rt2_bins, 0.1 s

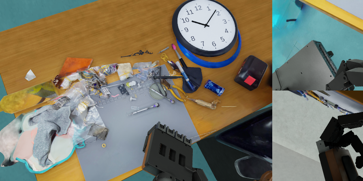R 397 -35 -5, 91 38 16, 41 -87 -29, 49, tips -92 -72 150, -116 -136 143, -77 -139 150, -37 -91 43, -18 -109 36. L 417 -16 15, -40 15 -91, 91 21 -36, 33, tips -96 78 145, -93 108 139, -71 128 139, -37 90 42, -18 109 35. Camera 444 150 760, 29 -12 -95, -10 -99 10

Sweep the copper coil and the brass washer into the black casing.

0 128 128 128 128 128 128 174 128 128 128 128 128 128 128 128 128 128 128 128 128 128 128 128 128 133 128 128 128 200 128 128 128 128 128 130 128 128 128 128 128 128 128 128 128
